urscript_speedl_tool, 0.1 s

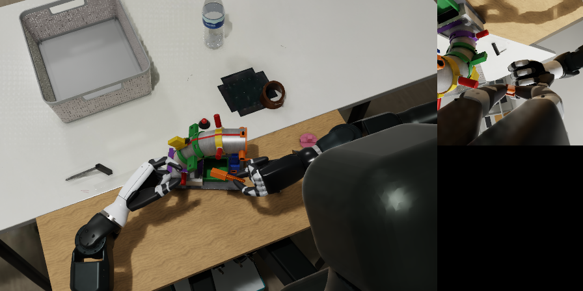R 34 882 400, -84 53 13, -29 -25 -92, 7, tips -22 61 215, -15 87 208, -21 60 145, -42 70 137, -64 81 133. L -79 866 405, 85 -52 7, 3 19 98, 20, tips 24 97 184, 18 139 182, 26 99 132, 45 106 120, 66 117 112. Camera 1107, 0 88 48, 100 0 0

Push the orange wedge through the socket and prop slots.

speedl(in_tool([-0.014, -0.008, -0.019, -0.05, -0.07, -0.32]), a=5) # right
rq_move(255) # right
set_thumb([0.000, 0.000, 0.000]) # right
set_index([0.000, 0.000, 0.000]) # right
set_middle([0.000, 0.000, 0.000]) # right
set_ring([0.000, 0.000, 0.000]) # right
set_little([0.000, 0.000, 0.000]) # right
speedl(in_tool([0.029, 0.049, 0.060, 0.20, 0.10, -0.20]), a=5) # left
rq_move(186) # left
set_thumb([0.000, 0.000, 0.000]) # left
set_index([0.000, 0.000, 0.000]) # left
set_middle([0.000, 0.000, 0.000]) # left
set_ring([0.000, 0.000, 0.000]) # left
set_little([0.000, 0.000, 0.000]) # left
